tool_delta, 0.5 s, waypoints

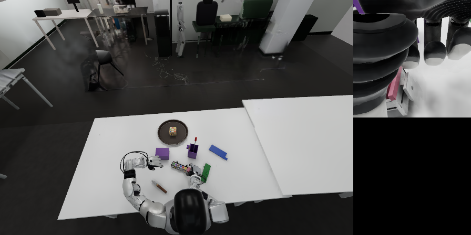R 69 1043 367, -47 86 19, -37 0 -93, 59, tips -12 -66 134, -12 -140 131, 4 -79 86, 19 -84 84, 33 -87 74. L -146 941 350, 1 100 0, 95 -1 32, 32, tips -13 74 135, -14 119 134, -1 79 85, 14 83 83, 28 83 77. Camera 1062, -1 77 64, 100 2 0

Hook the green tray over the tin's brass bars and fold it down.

R500500501499500500441t503491498i503513501m500500500r500500500 L499500500500500500504t500501500i500499500
